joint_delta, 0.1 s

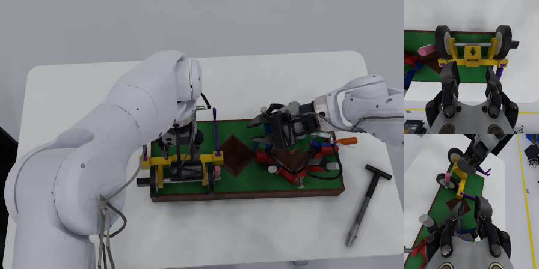R joints 11 -62 -54 -72 -42 -26 -45, 486 -64 207, 3 89 -46, 91 17 37, 22. L joints -18 -92 64 -57 103 -23 66, 461 101 155, -25 -1 -97, 0 100 -1, 57. Camera 139 72 1019, 39 -2 -92, -6 -100 0

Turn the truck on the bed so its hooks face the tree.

R499499501502500499499501 L507497502507501499504501
